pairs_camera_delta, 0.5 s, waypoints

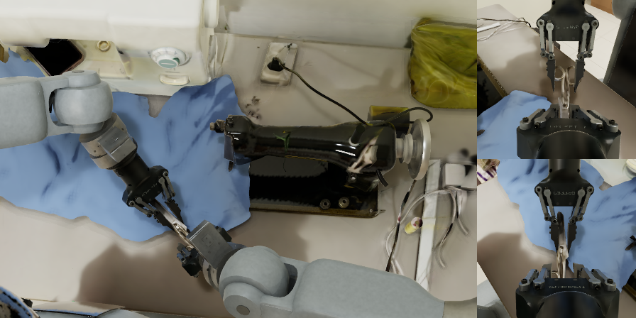R -91 143 1121, -37 -11 92, 73 -65 22, 36. L -113 121 1137, 49 72 50, -73 65 -22, 18. Camera 1190, 0 -32 -95

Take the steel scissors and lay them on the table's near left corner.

R: position x=+52 y=-4 z=-19 rotation rx=-0.4 ry=+3.0 rz=+9.7 grip=+1 | L: position x=-25 y=+6 z=-1 rotation rx=+0.1 ry=-1.3 rz=-3.9 grip=-18
